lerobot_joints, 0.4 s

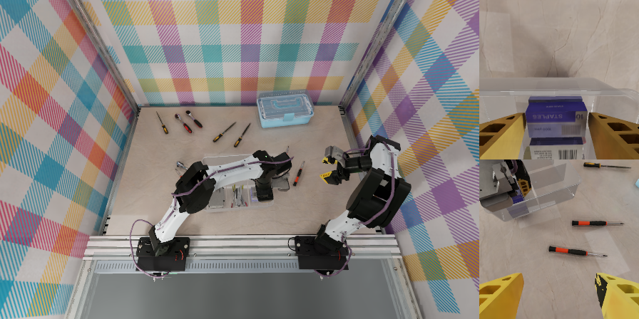R joints -30 92 69 -81 -47 -109, 260 -322 162, 22 71 -67, 95 -31 -1, 65. L joints -62 127 107 -65 2 24, 209 -93 63, 0 -9 -100, -100 -8 1, 57. Camera -162 6 950, 51 0 -86, 0 -100 -1
{"right_j1.pos": -30.0, "right_j2.pos": 92.3, "right_j3.pos": 68.6, "right_j4.pos": -81.0, "right_j5.pos": -46.6, "right_j6.pos": -109.2, "right_grip.pos": 70, "left_j1.pos": -61.5, "left_j2.pos": 127.2, "left_j3.pos": 106.5, "left_j4.pos": -64.5, "left_j5.pos": 2.0, "left_j6.pos": 23.7, "left_grip.pos": 61}

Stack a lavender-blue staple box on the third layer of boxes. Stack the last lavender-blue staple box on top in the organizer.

{"right_j1.pos": -30.0, "right_j2.pos": 92.3, "right_j3.pos": 68.6, "right_j4.pos": -81.0, "right_j5.pos": -46.5, "right_j6.pos": -109.2, "right_grip.pos": 71, "left_j1.pos": -61.1, "left_j2.pos": 121.5, "left_j3.pos": 103.5, "left_j4.pos": -62.8, "left_j5.pos": 3.0, "left_j6.pos": 24.4, "left_grip.pos": 61}
